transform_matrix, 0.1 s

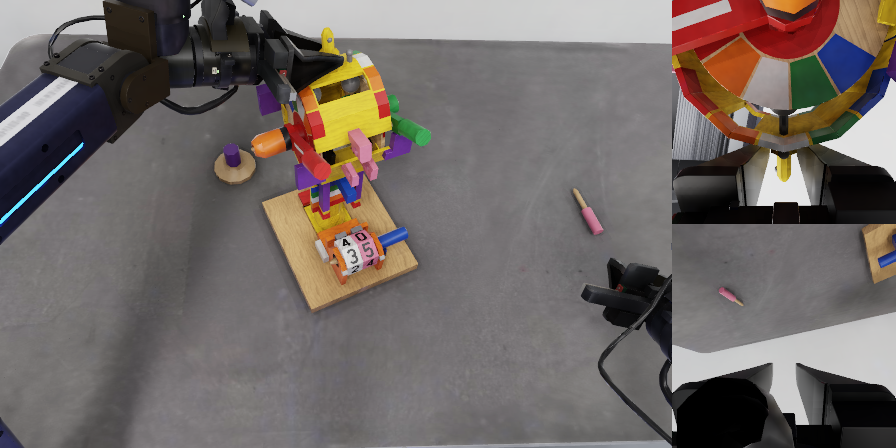R 234 -312 232, 82 0 -57, 13 97 18, 20. L 438 1 325, 34 -91 -26, 89 40 -22, 21. Camera 8 -2 700, 51 -2 -86, 0 -100 2
right matrix: -0.555 0.127 0.822 0.234 0.223 0.975 0.000 -0.312 -0.801 0.183 -0.570 0.232; gripper: 0.020
left matrix: -0.302 0.891 0.340 0.438 0.153 0.397 -0.905 0.001 -0.941 -0.221 -0.256 0.325; gripper: 0.021

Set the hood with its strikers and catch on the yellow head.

right gripper: 0.021
left matrix: -0.274 0.894 0.355 0.436 0.165 0.408 -0.898 0.001 -0.947 -0.187 -0.259 0.323; gripper: 0.000
